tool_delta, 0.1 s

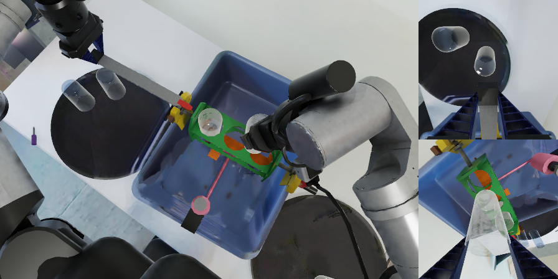R 107 602 195, -14 96 22, -85 -1 -52, 62. L -303 717 437, -1 100 -1, 51 1 86, 30. Camera 935, 0 96 27, 100 0 0

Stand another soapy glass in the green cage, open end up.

R471517548501501502459 L500500500500500500470
